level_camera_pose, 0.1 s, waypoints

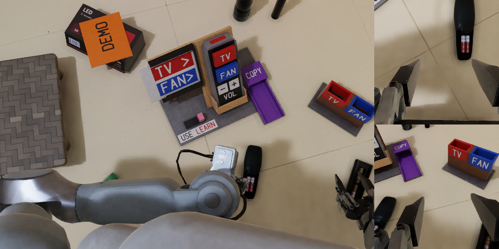R 392 975 117, -8 59 80, 100 2 9, 57. L 101 1016 117, 17 96 22, 97 -13 -21, 60. Camera 1190, 0 97 25, 100 0 0
R598744279492559580600502509057 L525754279517596522597487479060

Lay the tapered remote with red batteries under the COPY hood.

R598742280491559580599501510057 L538772277508597524598497478061
